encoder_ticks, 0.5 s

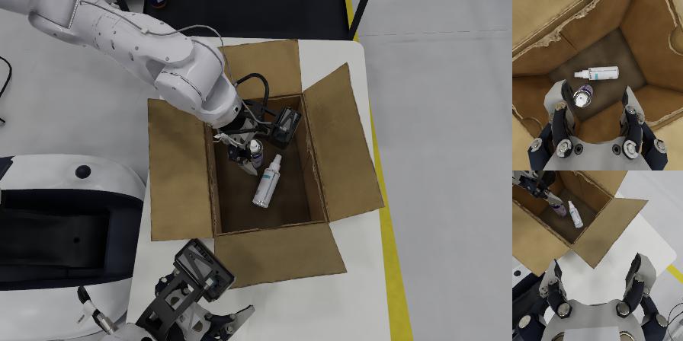R joints -57 -39 76 -121 -34 -11 60, 431 -188 292, 51 50 -70, 70 -72 0, 107. L joints 36 -72 -50 -89 60 10 -67, 505 65 168, 48 -26 -84, -45 -89 2, 76. Camera 482 -195 813, 1 33 -94, 100 -4 0
1400,1604,2909,676,1662,1926,2726,107,2458,1232,1484,1034,2732,2161,1283,76

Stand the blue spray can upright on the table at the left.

1400,1604,2909,676,1662,1926,2726,107,2474,1278,1466,1009,2713,2137,1270,76
